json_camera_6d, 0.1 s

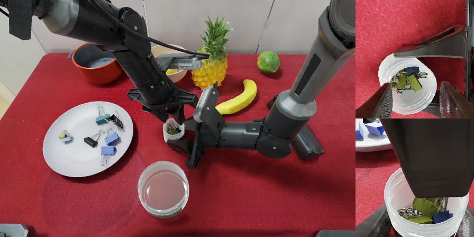R -4 39 507, -84 1 55, 35 -75 56, 51. L -12 -2 468, 35 57 75, 86 13 -50, 38. Camera 458, -1 -59 -81
{"right": {"position": [-0.004, 0.039, 0.507], "rotation": [-0.416, -0.659, -0.626, 0.354, -0.752, 0.556], "gripper": 0.051}, "left": {"position": [-0.012, -0.002, 0.468], "rotation": [0.380, -0.812, 0.443, 0.857, 0.130, -0.498], "gripper": 0.038}}

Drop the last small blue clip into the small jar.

{"right": {"position": [-0.004, 0.039, 0.507], "rotation": [-0.416, -0.659, -0.626, 0.354, -0.752, 0.556], "gripper": 0.047}, "left": {"position": [-0.015, -0.003, 0.467], "rotation": [0.375, -0.811, 0.449, 0.861, 0.126, -0.492], "gripper": 0.038}}
